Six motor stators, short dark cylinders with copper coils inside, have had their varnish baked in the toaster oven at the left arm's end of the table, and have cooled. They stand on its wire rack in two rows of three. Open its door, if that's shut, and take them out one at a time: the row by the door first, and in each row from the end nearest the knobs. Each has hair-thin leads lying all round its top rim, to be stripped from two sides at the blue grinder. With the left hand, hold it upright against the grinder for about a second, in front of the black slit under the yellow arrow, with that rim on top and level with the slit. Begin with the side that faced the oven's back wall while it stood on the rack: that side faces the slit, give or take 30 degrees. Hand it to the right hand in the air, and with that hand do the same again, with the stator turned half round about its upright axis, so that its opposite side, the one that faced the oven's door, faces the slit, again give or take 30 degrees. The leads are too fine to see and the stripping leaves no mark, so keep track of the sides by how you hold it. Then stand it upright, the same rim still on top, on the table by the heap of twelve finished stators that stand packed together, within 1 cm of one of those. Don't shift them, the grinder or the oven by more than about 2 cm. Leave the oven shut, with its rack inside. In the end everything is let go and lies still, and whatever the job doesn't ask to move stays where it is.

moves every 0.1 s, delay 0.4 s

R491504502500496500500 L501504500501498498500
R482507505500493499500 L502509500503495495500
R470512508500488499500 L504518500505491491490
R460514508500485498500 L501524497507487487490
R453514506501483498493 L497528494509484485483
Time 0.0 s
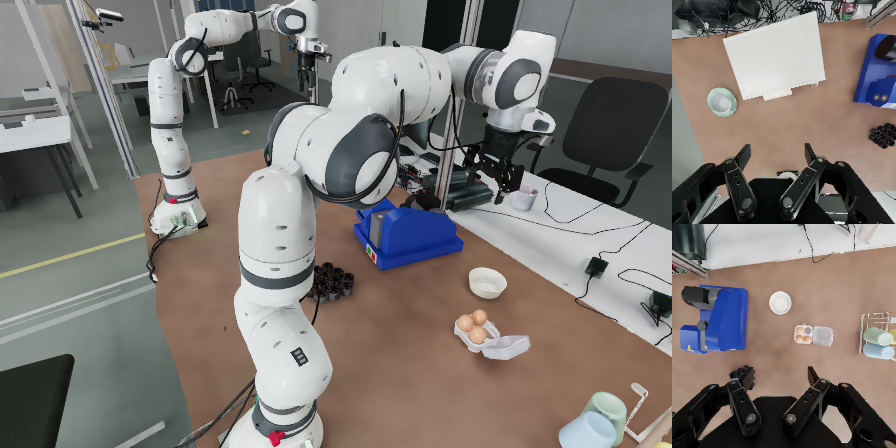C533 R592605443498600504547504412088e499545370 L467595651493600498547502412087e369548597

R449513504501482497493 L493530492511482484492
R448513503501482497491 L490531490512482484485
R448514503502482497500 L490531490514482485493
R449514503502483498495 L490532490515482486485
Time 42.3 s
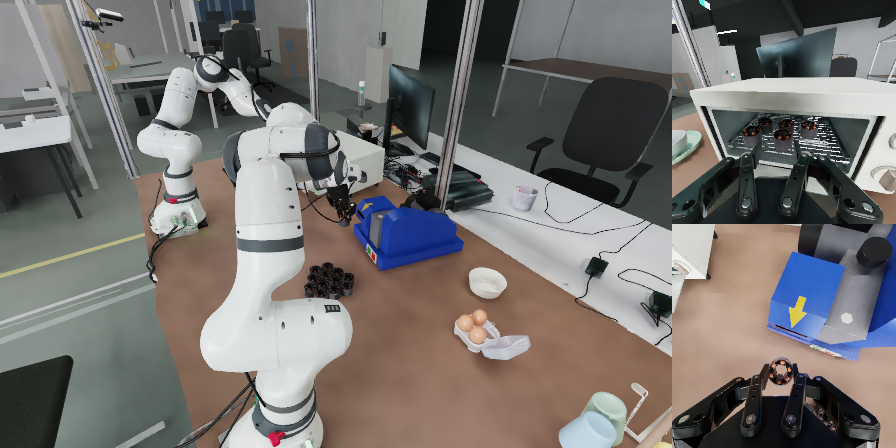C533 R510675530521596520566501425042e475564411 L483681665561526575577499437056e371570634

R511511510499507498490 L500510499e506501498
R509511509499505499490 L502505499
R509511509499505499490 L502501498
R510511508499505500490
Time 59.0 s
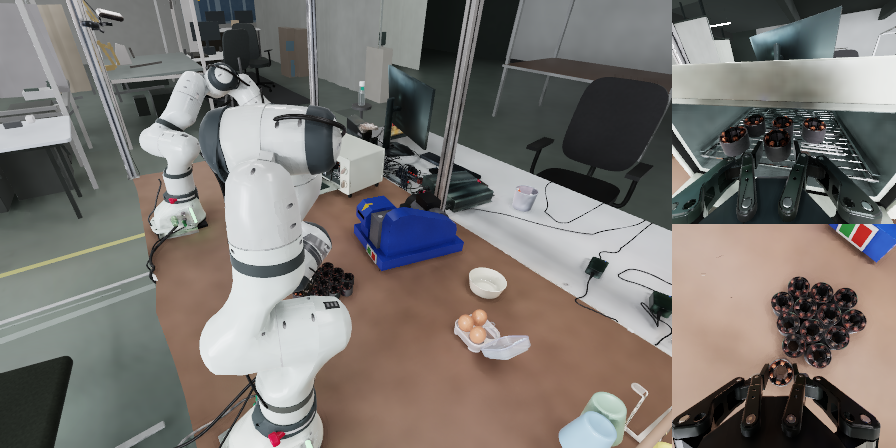C533 R472702462510596527594500465042e476547387 L492690674562529573576500435048e379576635

R504507502
R504505502
R504502502501500499514 L500495500
R504502502500500499511 L501489500
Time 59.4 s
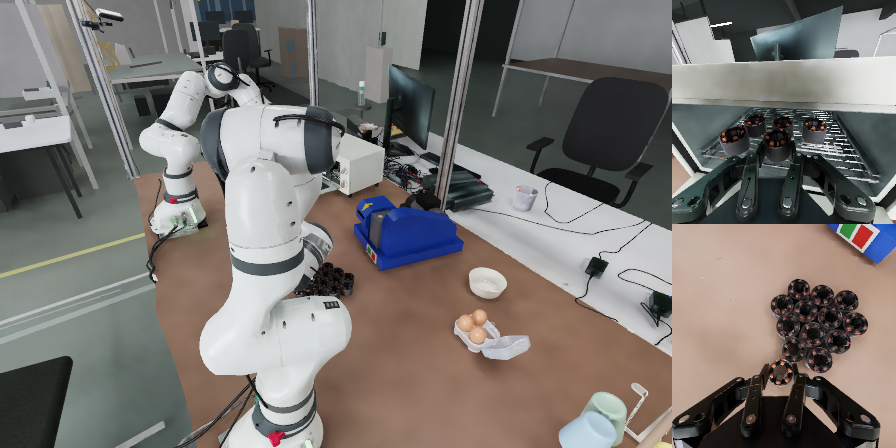C533 R473703463509596527594501465042e476548388 L492690674562529573576500436043e379576635

R504502502500501499511 L494485491500500500490
R503502502500500499506 L486482483e493477483
R502496500 L478481472
R501490499 L472479466
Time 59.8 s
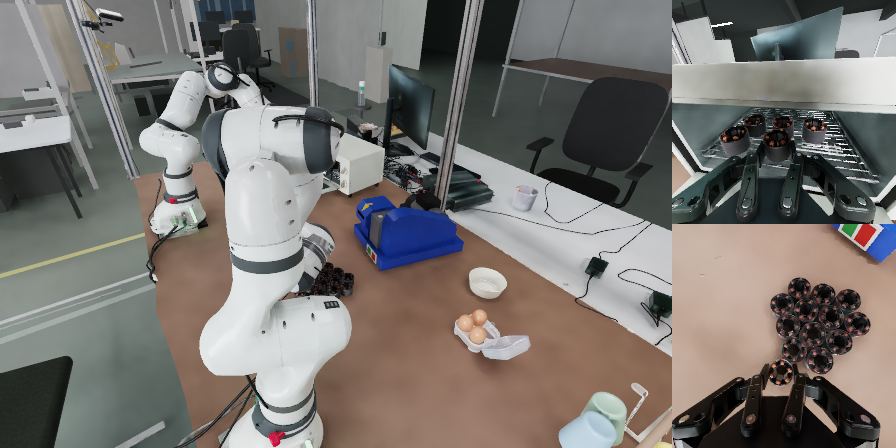C533 R473704463509596528594501466044e475548390 L492690674562529573577499436043e379576634

R502480499 L472478461
R502470498 L474477459503502499490
R502457498 L482476458503502499490
R503448495 L489475457503502499490
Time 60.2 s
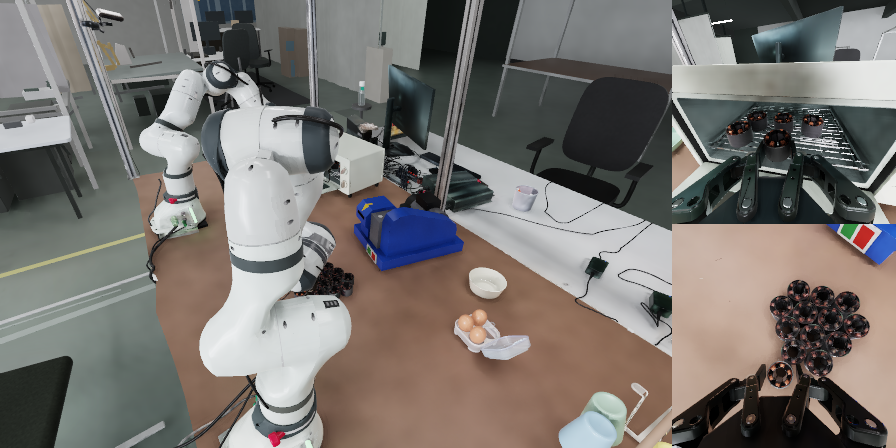C533 R474704464509596528594501465053e475548390 L488690670561531573577499436043e379573632

R507447491500496499500 L499476456503503498490e498484482
R510451489500493500500 L507477454503504497490e501489485
R513452491499489500500 L513479454503504497490
R515453493499486500500 L516482454503504498490
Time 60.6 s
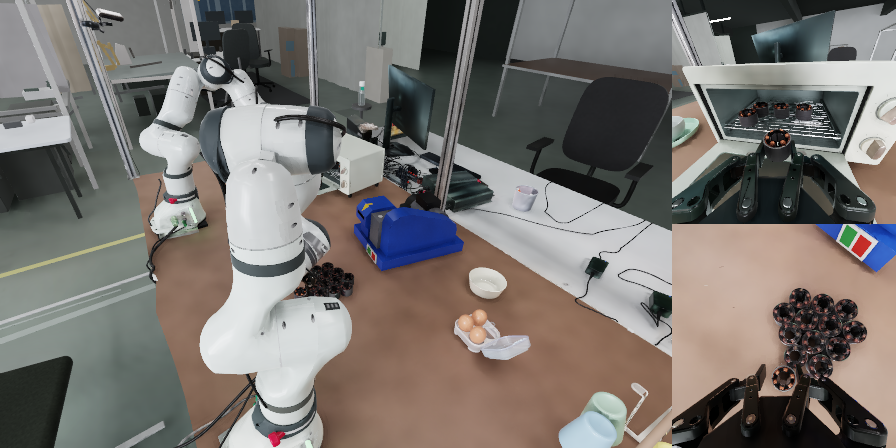C533 R473699467510596528594501465053e476547385 L479689657561532572576500436043e377567627

R516454497499482500500 L519483454503504498490
R515454500499479501500 L521484453503504499490
R515462503499476501500 L521486453503504499490e513506495
R514469505499474502500 L521487453503504499490e514509498
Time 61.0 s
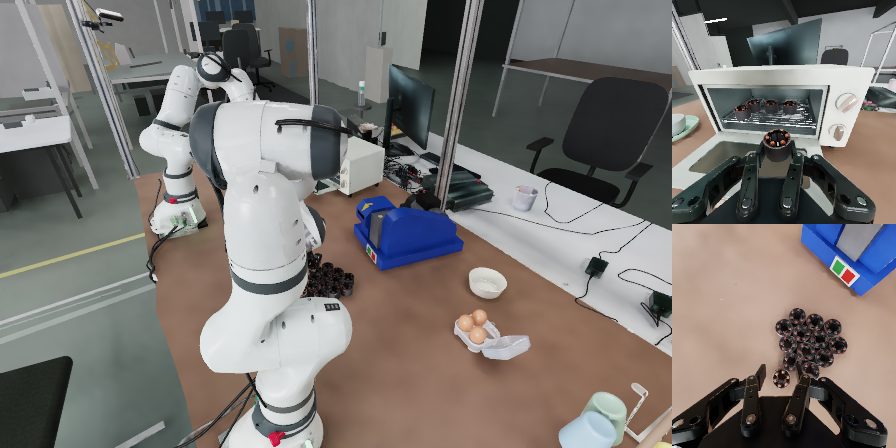C533 R477686470509595529596500471053e478542372 L478687643564532570574499433043e378565624

R513479507499473502500 L521490453502503500490
R511486507499472502500 L521493453502503500490
R510489508499471502500 L522493453502503500490
R510491510499471502500 L523492452502503500490
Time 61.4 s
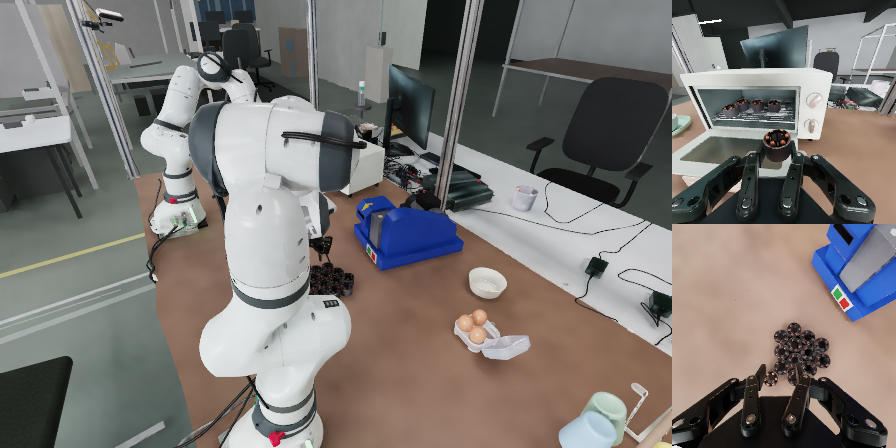C533 R483676472505595530599499488053e481541364 L481685630566531568572499431043e381565621

R510492512499471502505 L525491451502503500490
R512493514499472501505 L527491451502503500490
R512495515499472501506 L528491451502503500490e522518495
R513496516499472501500 L528492452501503500490e523519494
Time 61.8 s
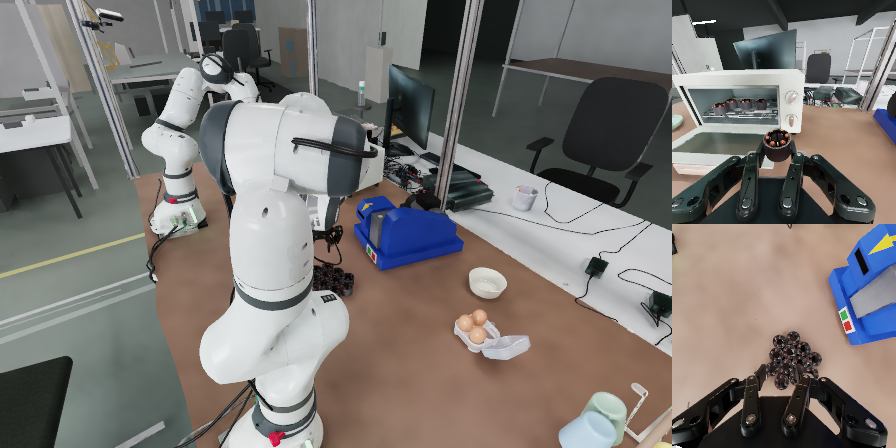C533 R489671476496595529598499519053e485541363 L483685615569530566569499428043e386567619

R513496517500471501500 L527493452501503501490
R514496517500471500500 L527494452
R514496518500471500500 L527493452501502501490
R513496518499472501500 L528492450
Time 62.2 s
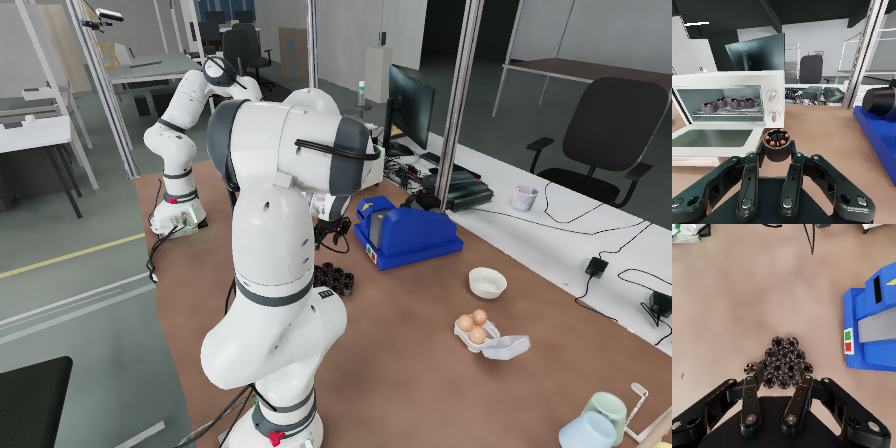C533 R494668479487595527589500545059e486542366 L486684600572529563566499425043e391570616

R513496518499472501509 L527492449501502500490
R515497518500472501509 L527492449501502500490
R517497518500471501509 L526493449501502501490
R517498517500471502500 L526493450501502501490
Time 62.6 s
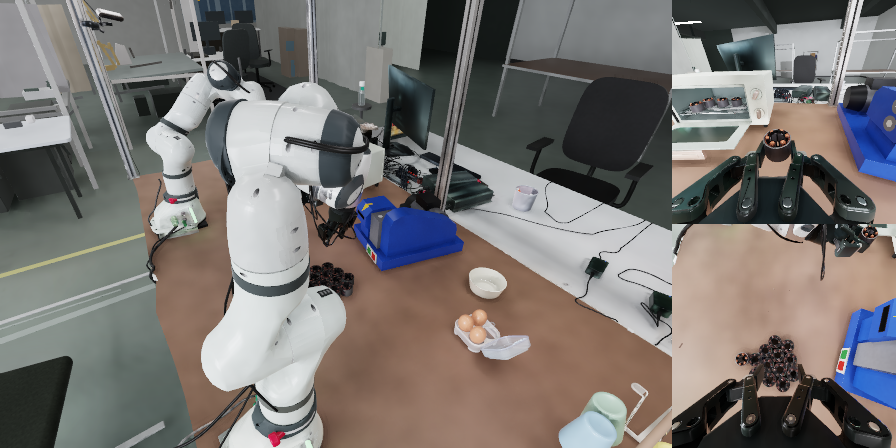C533 R500667484481596522573499569059e483543372 L489684587574529561563499423043e397574613

R517497518500472502500 L526493450501502501490
R515497519500472503500 L526493450501502501490
R514498519500472503500 L526494450500502501490
R514498519500471503500 L527494450500502501490
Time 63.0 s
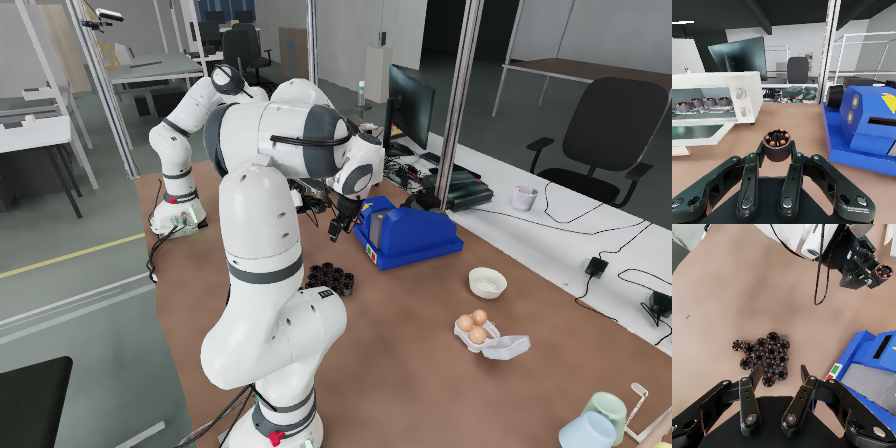C533 R505665488477596515551499586068e479545381 L493683572576529558560499420043e403578607

R514498520500471504500 L531494452501502501490e517517473
R514498520500471504500 L534494453501502501490e516518472
R514498519500473504500 L538495456501502501490
R512499518501476504500 L540497459501502501490
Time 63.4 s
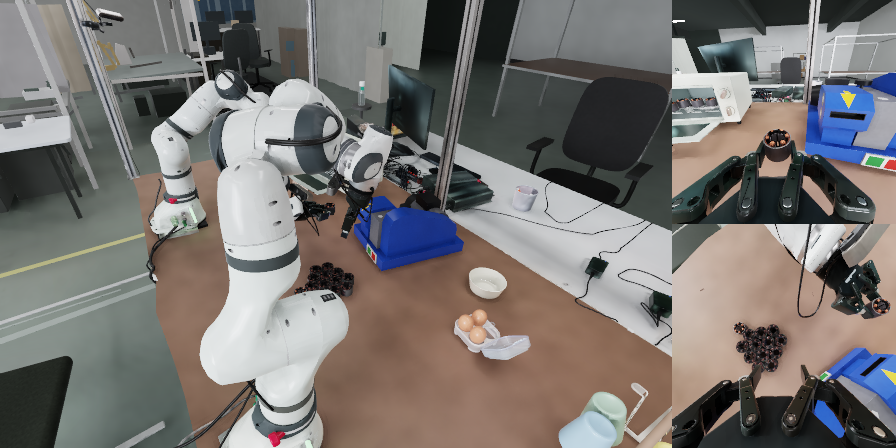C533 R511664493475596507525500597068e476549391 L496683558579528554557499418043e407582601

R508500513501482504500 L535498469
R505500509500486505500 L535500476500502502490
R502499506500489505500 L535500482500502502490
R501499504500491505500 L535498485500503502490
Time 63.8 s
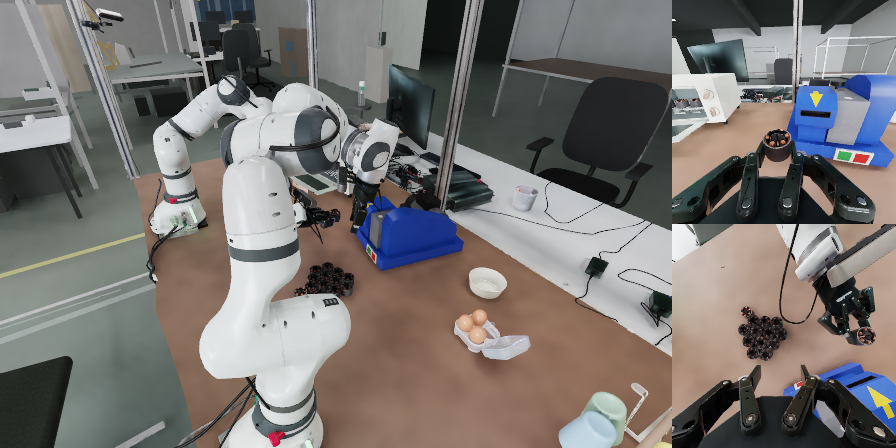C533 R516662497474597499497501600068e477554400 L502682545581528552554499416043e411586594

R500499503501492504500 L534496486501503501490
R499499502501494504500 L529495487501503501490
R498500500501496504500 L527494489501503500490
R498500499500497505500 L527494490501503500490
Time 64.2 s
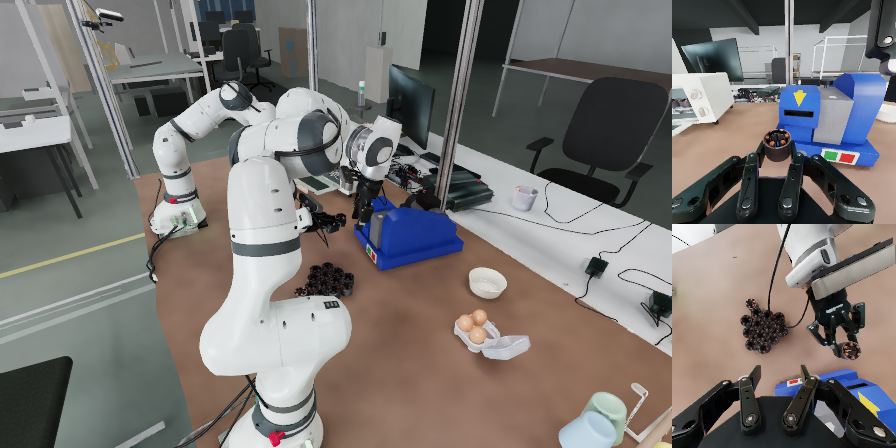C533 R519662500474597495485501599068e478558405 L507683539581529551554499416043e414589590

R498500498500497505500 L527494492501503499490
R498500498500497505500 L528494493501503499490
R498500499501498504500 L528494494501503499490
R498500500501499503500 L527494493501503500490
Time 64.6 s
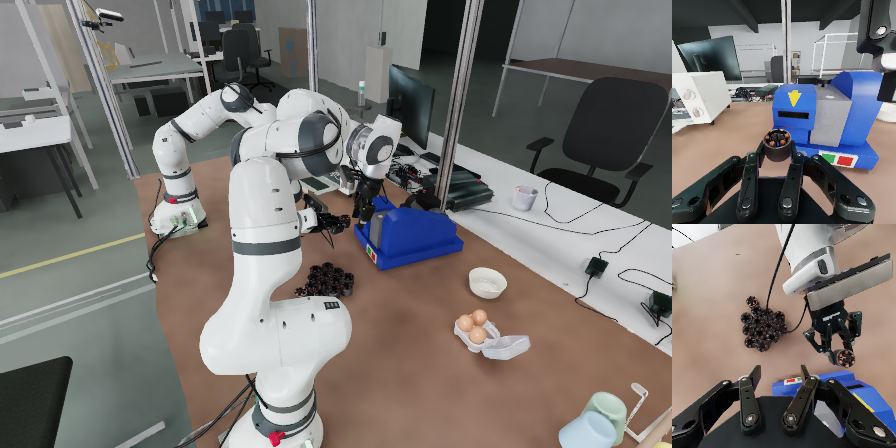C533 R519662501475597494481501598068e478559406 L511684538581530551553500416043e414591589

R497500501 L524494492501503500490
R496499502 L522493492501503500490
R497499501 L520493491501503499490
L519493491501503499490
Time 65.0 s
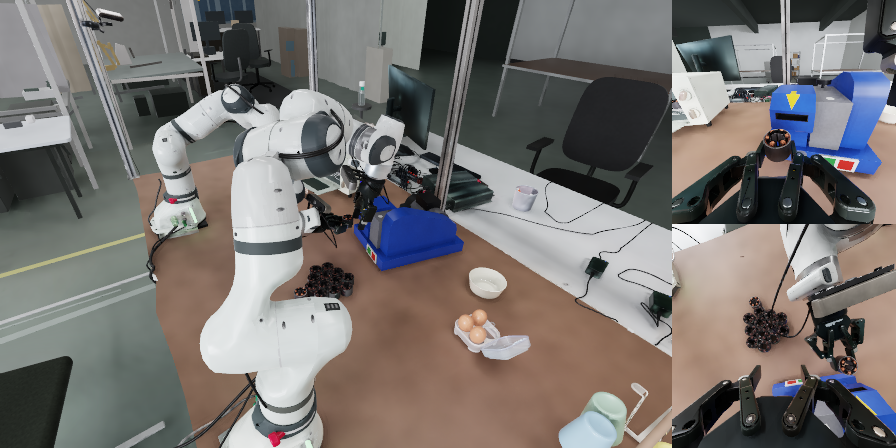C533 R520662501472596493479501598068e479559406 L514684539581530551553500415043e415592589

L518493491501503499490
L518493491501503499490
L516495493
L511497496
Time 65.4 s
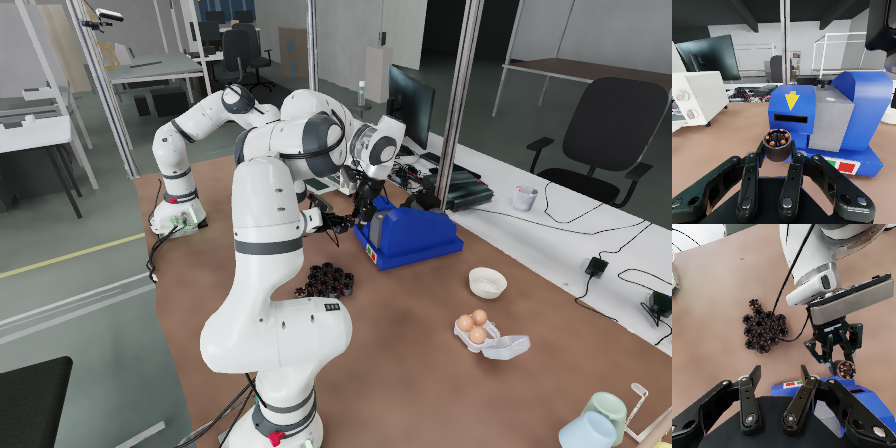C533 R519662501471595494478500598068e480559406 L515684539581530551554500416043e415592589

L505499498
hold
hold
hold
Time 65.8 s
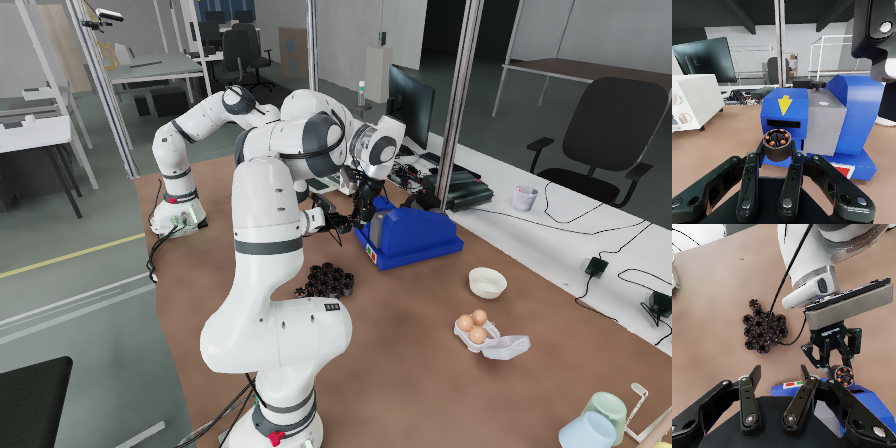C533 R519662501471595494478500598068e480559406 L519682537582529549552500414043e415593589

hold
hold
hold
hold
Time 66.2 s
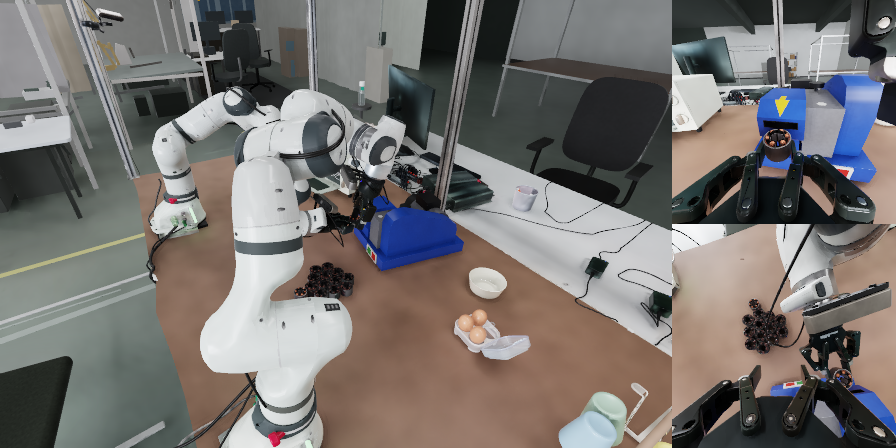C533 R519662501471595494478500598068e480559406 L520683536582529549551500414043e416594588

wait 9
L501499503
L504499504
L506498506
L509498507
L509499507
L508499505
L507500503
L506500502
L506500502
L506500502
L505500502
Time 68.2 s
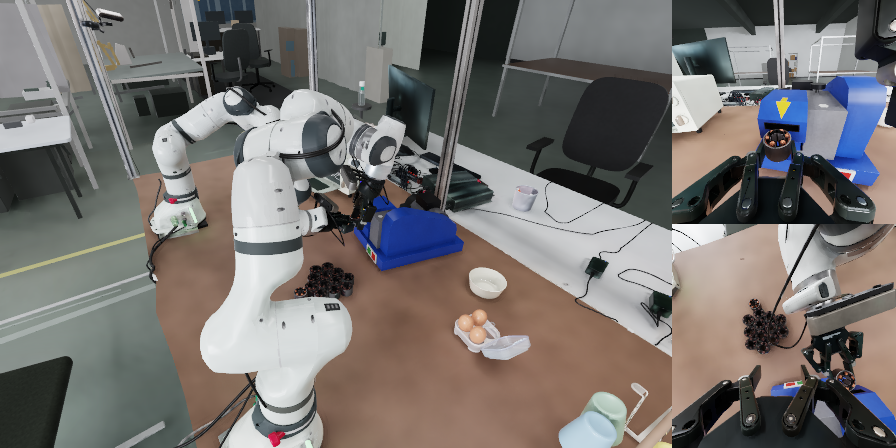C533 R519662501471595494478500598068e480559406 L520682537582528549552500414043e416594589

L505500502
L505500502
L505500502
L505500502
L505500502
L505500502
L505500502
L496499499
L486498495
L475497488500502501490
L463496481500504501490
R495501509 L460493473500510501490
R490503518 L461491469500515500490
R484504529 L467489469500518499490
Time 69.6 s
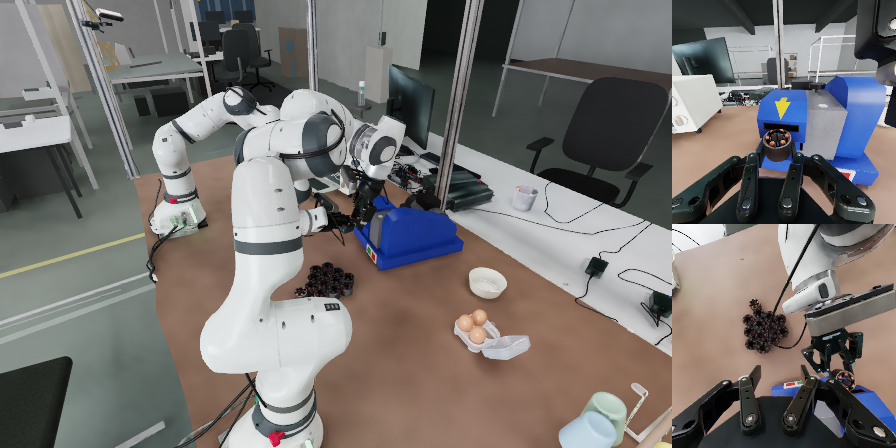C533 R519662501471595494478500598068e480559406 L520682537582529549551500414043e416593589

R481506539 L472488470499520499490
R482509545 L476490477499517499490
R485513545 L480491484499513499490e487477507
R492515535 L484493491499508499490e490482504
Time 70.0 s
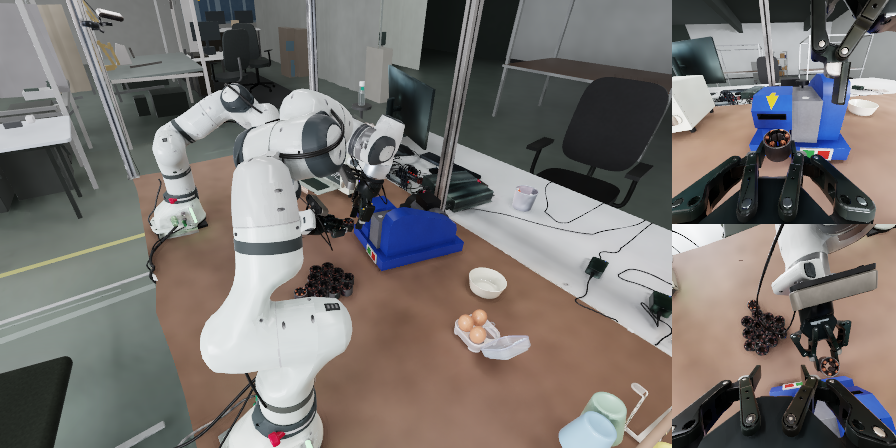C533 R517662502470595495479499598068e479559406 L513682527587530539541501409043e414590589

R495521525497499499500 L488493496499505499490
R498523518497499500500 L491494498499502498490
R498522513 L492495501
R499521510 L493497501
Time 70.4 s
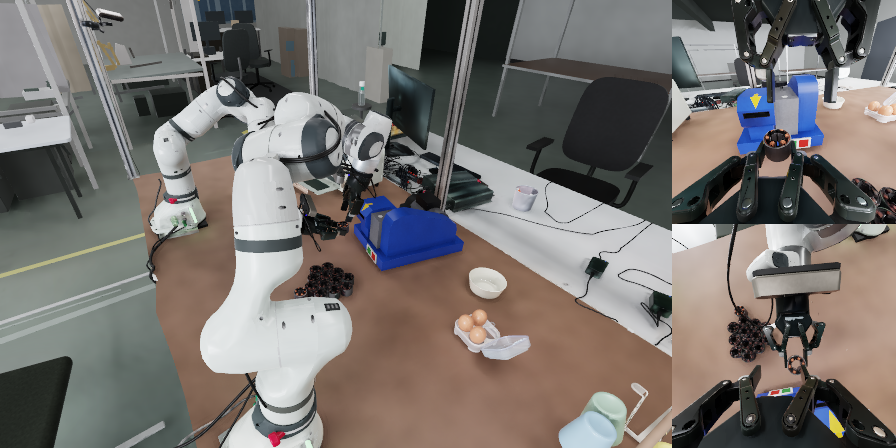C533 R509661512471596496479497598068e478563410 L508680519592530524524502403043e412585591

R501519508 L493497501
R502518507 L493497502
R502517507 L494497502
R502517506 L496496502
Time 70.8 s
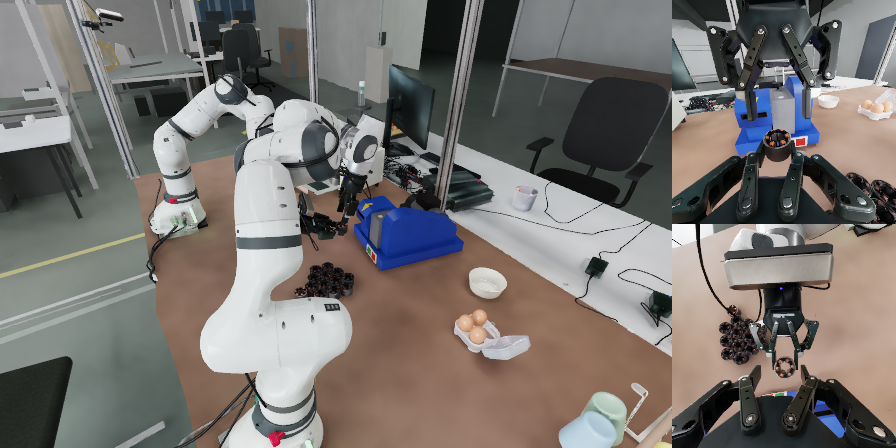C533 R506666516472596495479499598068e477567414 L507679518593530521522502402043e411583591

R502518506 L497496502
R501519505 L499497502
R502517504 L500498501
R503514504
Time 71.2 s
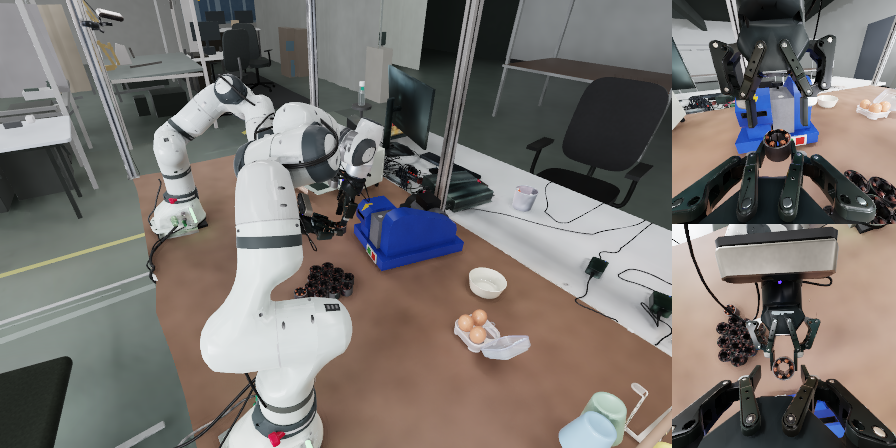C533 R505669517472596494479500598068e477568415 L506679518593530520521502402043e410583591

R503511504
R504510504
R504509504
R503509504
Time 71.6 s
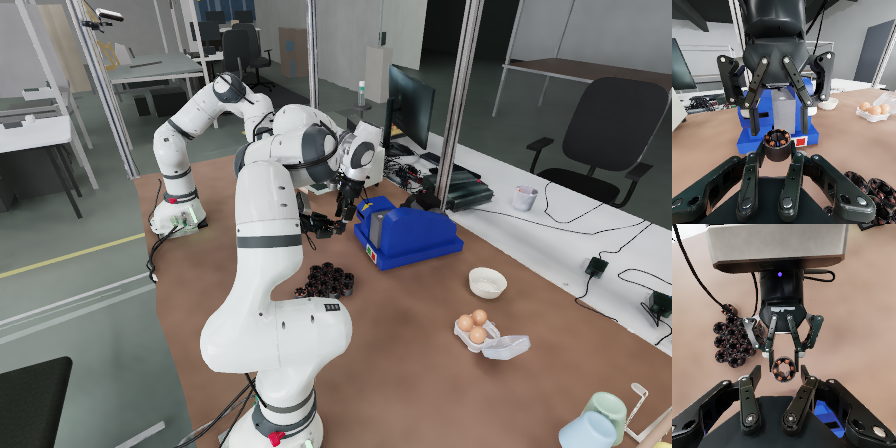C533 R505671517472596494479500598068e477569416 L506678519593529521521501402043e410582591

R503509504
R503506504
R502503504
R501500504
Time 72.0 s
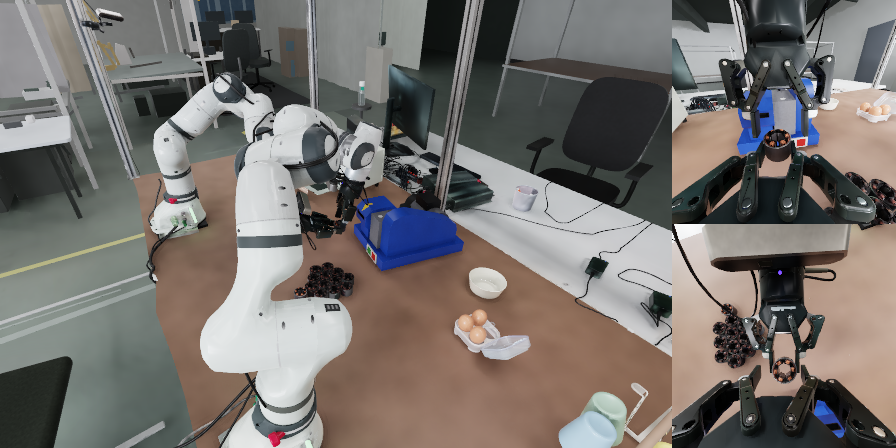C533 R505672517472596494479500598068e477569416 L506678519593529521522501402043e410582591

R500498502
R499498500
R499498498
R499499497
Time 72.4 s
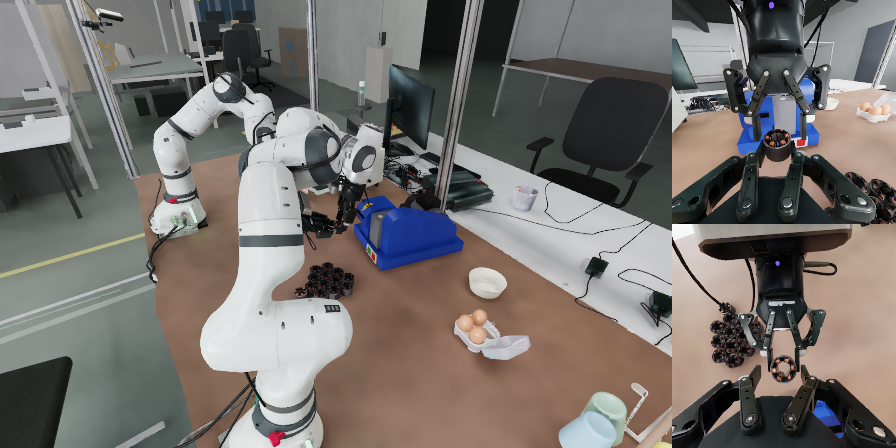C533 R506675518471596494479500598068e478571417 L506678519593529521522501402043e410582591

R499499496
R500499497
R500499497
R500499498
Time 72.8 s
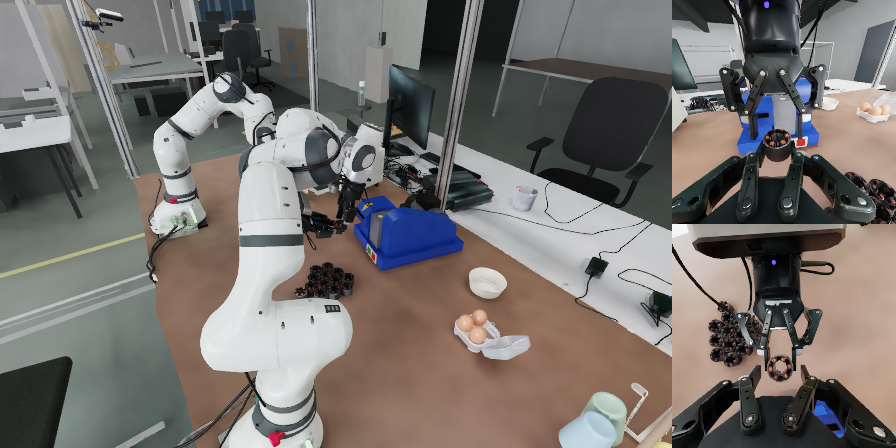C533 R506674519472596494479500598068e478571418 L506678519593529521522501402043e410582591

hold
hold
hold
hold
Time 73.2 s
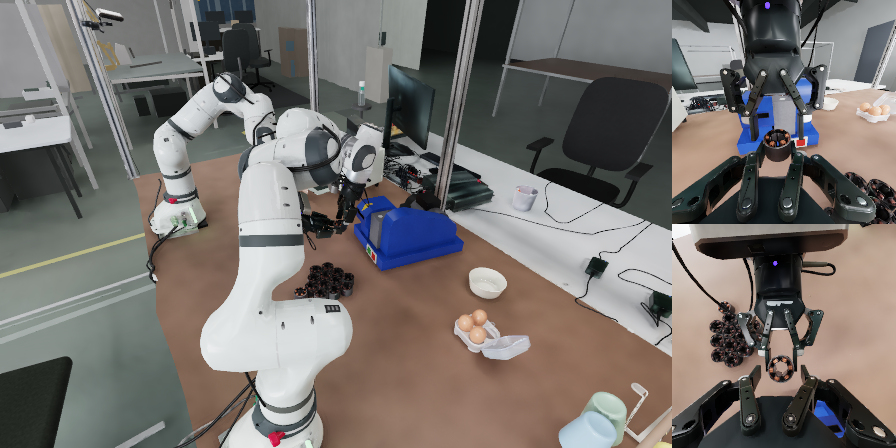C533 R506674518471596494479500598068e478571418 L506678519593529521522501402043e410582591

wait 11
R498504498500500500482
R496508497500500500482
R496507498500500500483
R496506500
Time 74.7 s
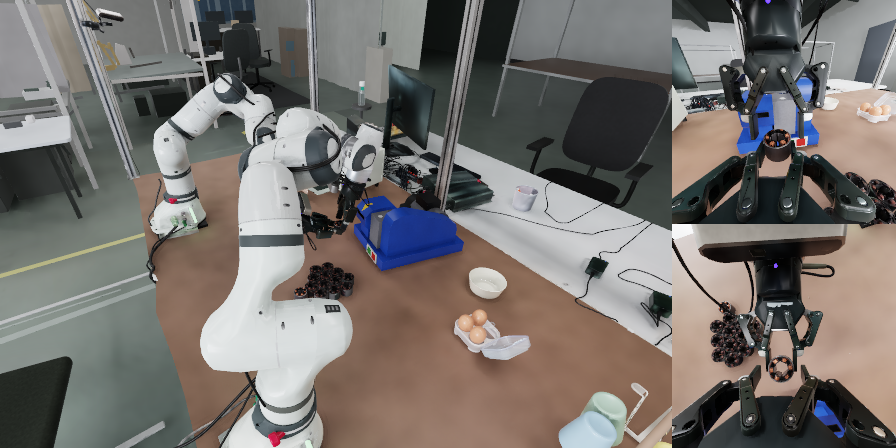C533 R506674518471596494478500598068e478571418 L506678519593529521522500402043e410582591

R497504501
R497504501
R497503502501500500460
R497503502501500500460
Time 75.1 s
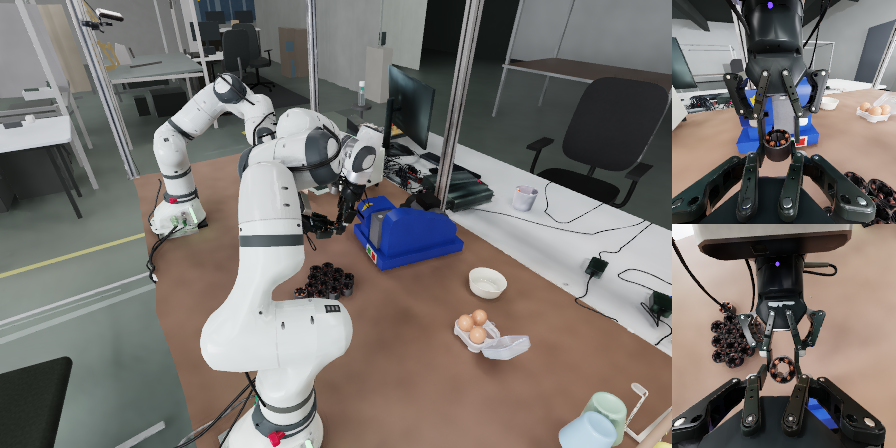C533 R505675517471595493478500598050e478571418 L506678518593529521522500402043e410582591

R497503501501500499460
R498503499500500499460 L501499502
R498503500500500499460 L501499502
R498502500500500499460 L501498502
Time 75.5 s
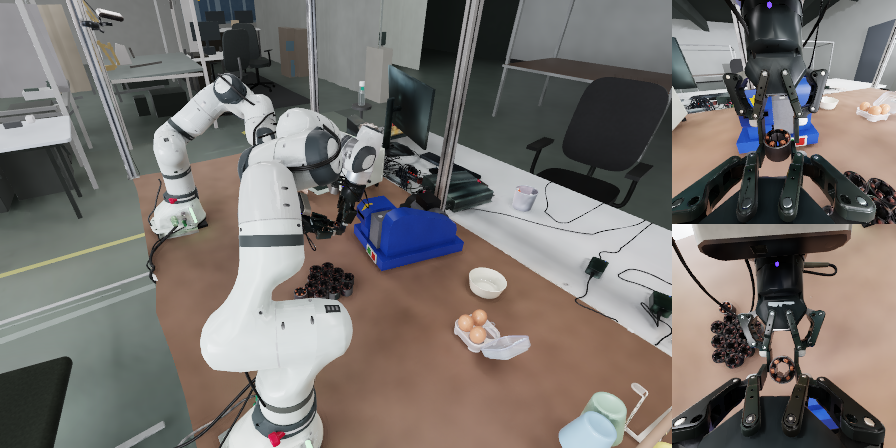C533 R505675518471595493479500598047e478571418 L505679518593529521522501402043e410582591

R498501500 L501500502500500500537
R499499499 L500501502499500500537
R498499499 L500501502499500500537
L500501501499500500529
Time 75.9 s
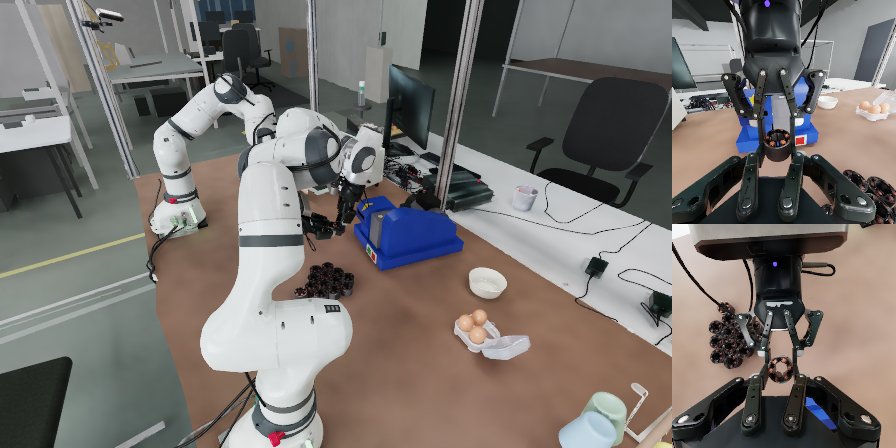C533 R505675518471595494479499598043e478571417 L505679518593530521521501402043e410583591

R503498499 L489499499499500500515
R506494502 L476499495
R508492503 L461498496
R508492503 L448497498500499501500
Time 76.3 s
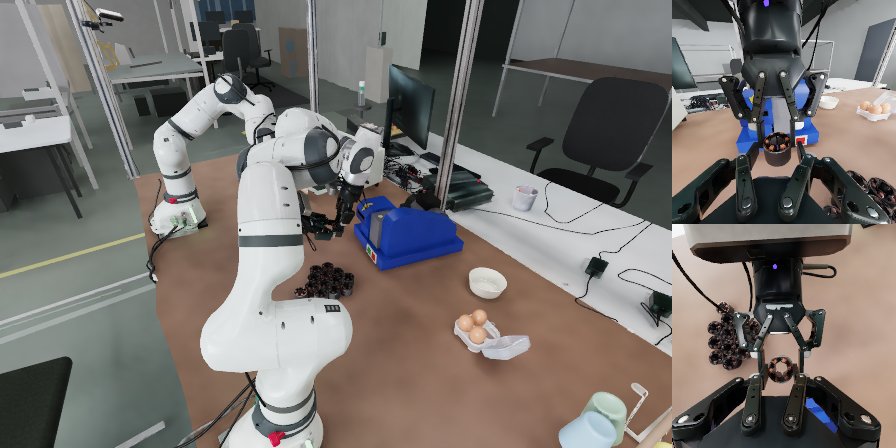C533 R503676518471595494478500598043e477570417 L506679519593529521522501402072e410583591

R507493503 L449498516500495501500
R505495502 L455498534499492501500
R504497501 L465498548499490501500
R502500500 L471499556498488501500
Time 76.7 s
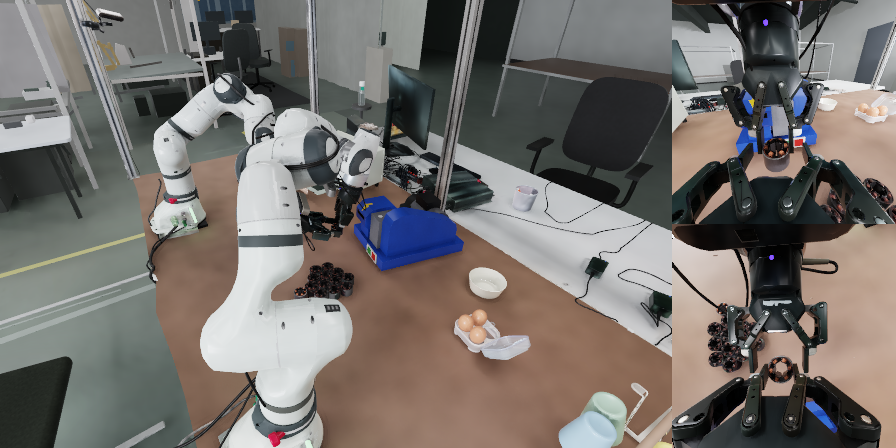C533 R503677517471595494478500598043e477570417 L503677517593529521522501402081e410582591

R501501500498504500490 L473500559498488501500
R500501501498508500490 L473500557498488500500e479475511
R500502503499514501490 L472501555498490500500e479474509
R500502505499520501490 L471500553498490500500
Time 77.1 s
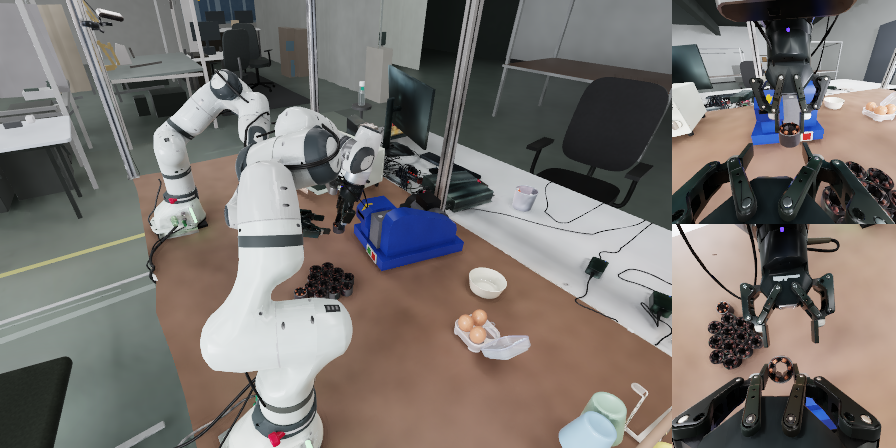C533 R505675518471596495479499598043e477570417 L494676523591528529529502404081e408579591

R500502506500524501490 L471499553498491500500
R499502507501527501490 L472499553499491499500
R497503506502529502490 L472500553499492499500
R496502505502530503490 L472501553499493500500
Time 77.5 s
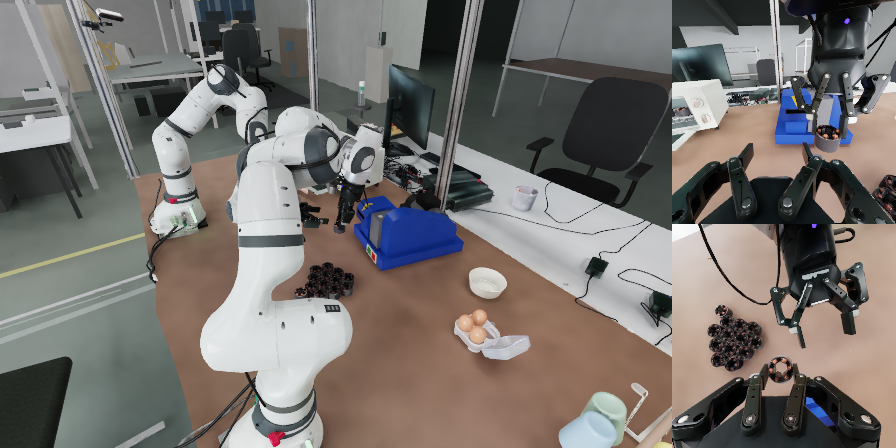C533 R505675518472596496487501599043e478570417 L491676538587529539541502409081e404575596

R494501504502530503490 L472502553498493500495
R494500503502530503490 L472502553498493500495
R493500503502530502490 L472503552498493500494
R494500503502530502490 L472503550497494500500
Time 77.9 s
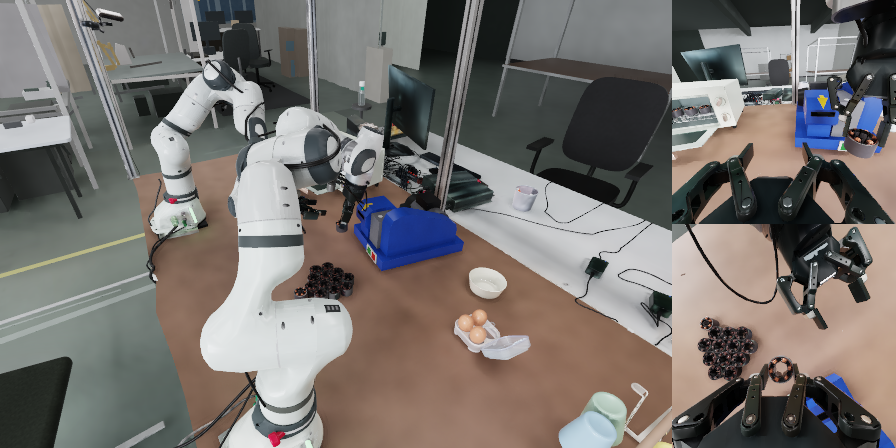C533 R508676520473596502512501599043e477569416 L488676553584529547548502412081e400571600

R494500503502529502490 L472504549497494501500
R494500503503529502490 L472503549497494501500e472481513
R495500503503530502490 L473503549497494500500e472482513
R496500502502530502490 L473504548497494500500
